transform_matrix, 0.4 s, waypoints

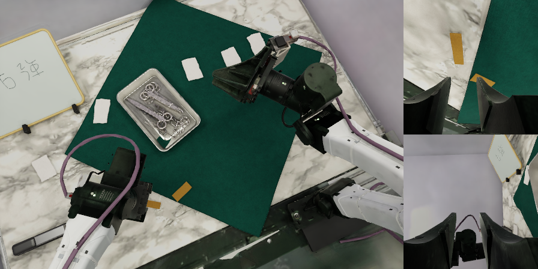R 366 -140 248, 80 60 -2, -2 -1 -100, 34. L 205 137 81, 10 11 -99, 81 -58 2, 39. Camera 155 -2 774, 21 -9 -97, -40 -91 0
right matrix: 0.604 -0.016 0.797 0.366 -0.797 -0.006 0.604 -0.140 -0.005 -1.000 -0.016 0.248; gripper: 0.034
left matrix: 0.574 0.813 0.096 0.205 0.806 -0.582 0.106 0.137 0.143 0.017 -0.990 0.081; gripper: 0.039

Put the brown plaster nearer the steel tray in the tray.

right matrix: 0.604 -0.015 0.797 0.367 -0.797 -0.006 0.604 -0.140 -0.004 -1.000 -0.016 0.249
left matrix: 0.556 0.827 0.081 0.201 0.814 -0.562 0.145 0.143 0.165 -0.015 -0.986 0.056
